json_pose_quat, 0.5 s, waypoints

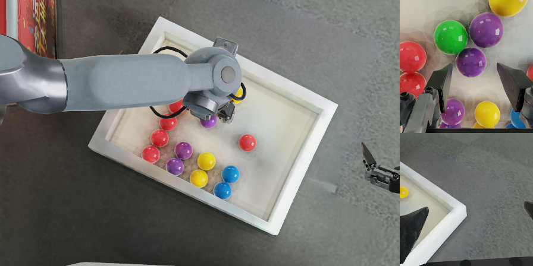R 310 -340 240, 79 21 -58, 27 -96 1, 101. L 372 -20 72, 0 -1 -100, -29 -96 1, 50. Camera 122 -8 1188, 19 1 -98, 4 -100 0
{"right": {"position": [0.310, -0.340, 0.240], "rotation": [0.059, -0.880, -0.121, -0.456], "gripper": 0.101}, "left": {"position": [0.372, -0.020, 0.072], "rotation": [0.007, 0.989, -0.146, 0.002], "gripper": 0.050}}

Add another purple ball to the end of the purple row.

{"left": {"position": [0.369, -0.017, 0.045], "rotation": [0.003, 0.989, -0.145, 0.000], "gripper": 0.032}}
